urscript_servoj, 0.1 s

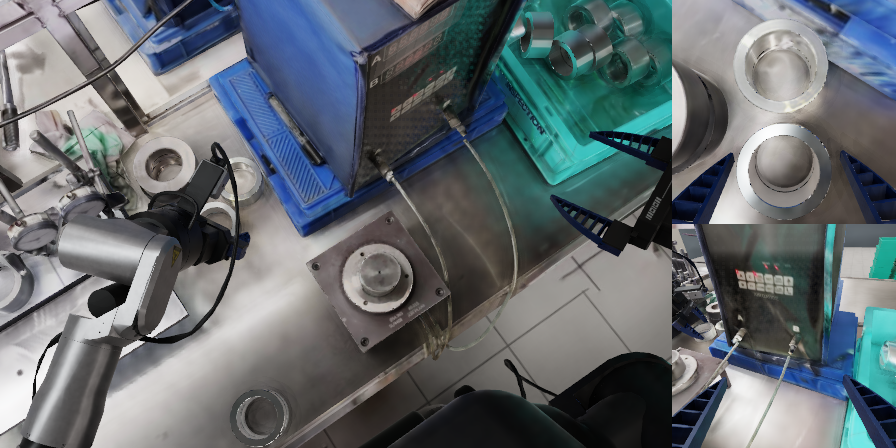R joints 54 -34 -57 -123 44 -57 19, 236 -416 231, 89 36 -27, 37 -93 -3, 102. L joints -68 34 -52 -73 -111 -68 -78, 501 11 32, 22 -37 -90, -85 -53 0, 93. Camera 182 -7 923, 23 -15 -96, -55 -83 0
servoj([0.9426, -0.5920, -0.9881, -2.1404, 0.7621, -0.9932, 0.3271]) # right
rq_move(0) # right
servoj([-1.1897, 0.5900, -0.9036, -1.2723, -1.9432, -1.1931, -1.3679]) # left
rq_move(22) # left

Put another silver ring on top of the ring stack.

servoj([-1.1845, 0.5831, -0.9088, -1.2631, -1.9472, -1.1855, -1.3613]) # left
rq_move(19) # left
